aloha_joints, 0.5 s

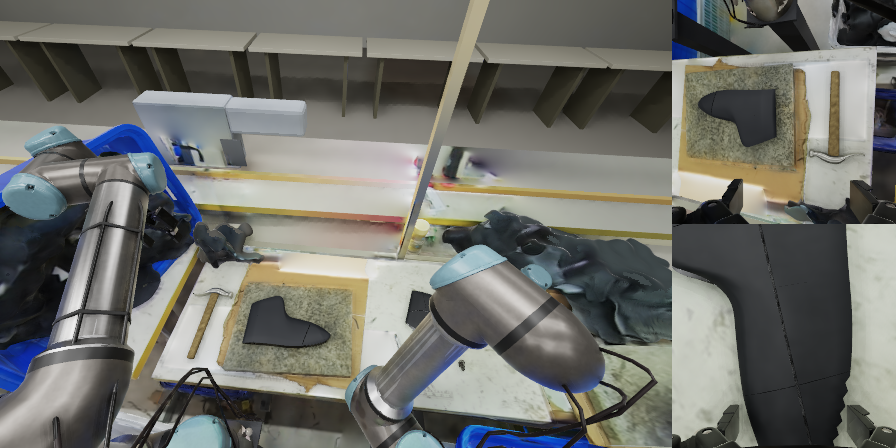R joints 36 -67 115 -130 -82 49, 434 -529 13, 4 17 -98, 98 -22 1, 87. L joints 108 -93 86 -77 -108 19, 400 417 391, 0 -33 -95, 0 95 -33, 87. Camera -47 -42 986, 68 3 -73, 6 -100 2
[1.890, -1.624, 1.501, -1.340, -1.885, 0.336, 0.99, 0.636, -1.175, 1.999, -2.277, -1.435, 0.853, 0.99]

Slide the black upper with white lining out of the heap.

[1.890, -1.624, 1.501, -1.340, -1.885, 0.336, 1.00, 0.637, -1.168, 2.004, -2.287, -1.433, 0.854, 1.00]
